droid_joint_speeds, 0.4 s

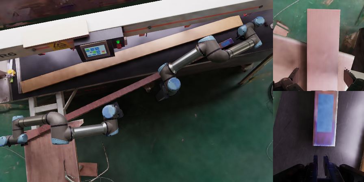R joints 5 -36 44 -99 -90 0, 200 -1131 65, 1 0 -100, 100 8 1, 14. L joints 164 -37 53 -106 -90 -198, 89 1131 18, 0 0 -100, 100 5 0, 88. Camera -140 110 1701, 14 -6 -99, -38 -92 0

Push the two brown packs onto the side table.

[0.01, 0.03, -0.05, 0.02, -0.01, 0.07, 0.84, 0.00, 0.00, 0.00, 0.00, 0.00, 0.00, 0.00]
